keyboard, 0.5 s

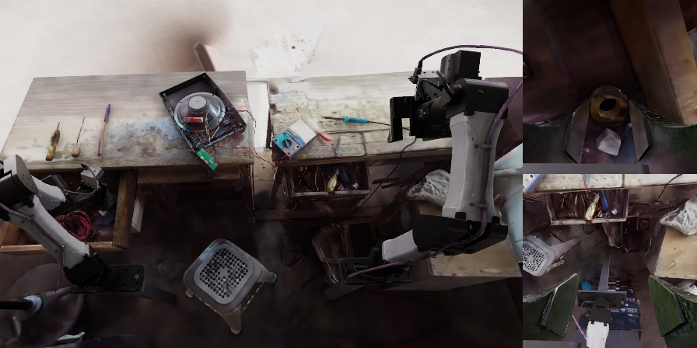R 377 620 441, -2 88 47, 100 0 6, 87. L -578 1027 448, 30 69 65, 94 -8 -34, 49. Camera 933, 0 88 47, 100 0 0

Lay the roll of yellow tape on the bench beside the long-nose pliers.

L> a6 r91 w2 x43
